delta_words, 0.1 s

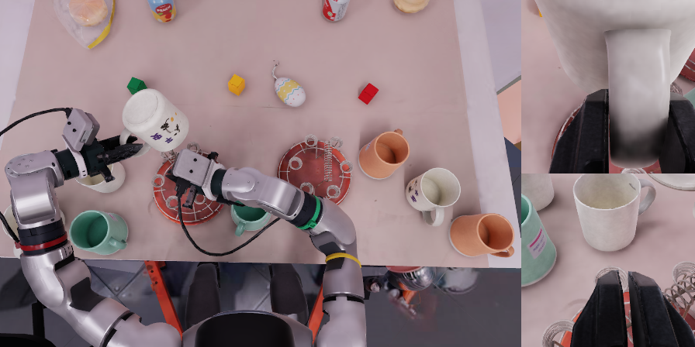R -156 661 172, -88 42 23, 27 3 96, 4. L -222 626 223, 75 45 48, 64 -32 -70, 19. Camera 853, 2 97 26, 100 -2 0

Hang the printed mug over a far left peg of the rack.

R left 1 down 10 away 8 cw 1 tipright 1 close 1 L left 19 down 1 near 3 ccw 1 tipleft 3 close 19
